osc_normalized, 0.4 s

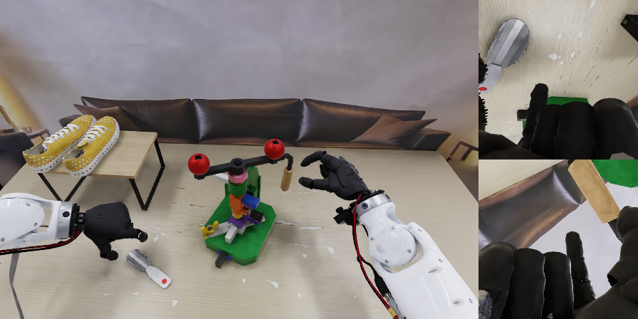R 528 -173 215, 24 96 -17, -97 24 0, 41, tips -51 -118 198, -29 -167 200, -42 -128 96, -29 -131 86, -8 -124 83. L 419 282 68, -19 -16 -97, 62 -79 0, 55, tips -33 116 205, -20 181 192, -28 134 93, -16 135 89, 2 128 78. Camera 83 -17 686, 72 1 -69, 1 -100 -1

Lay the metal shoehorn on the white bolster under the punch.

[0.000, 0.000, 0.000, 0.000, 0.000, 0.000, 0.06, 0.000, 0.000, 0.000, 0.000, 0.000, 0.000, 0.000, 0.000, 0.000, 0.000, 0.000, 0.000, 0.000, 0.000, 0.000, -0.019, -0.011, -0.160, 0.013, -0.016, 0.001, -0.21, 0.000, 0.000, 0.000, 0.000, 0.000, 0.000, 0.000, 0.000, 0.000, 0.000, 0.000, 0.000, 0.000, 0.000, 0.000]
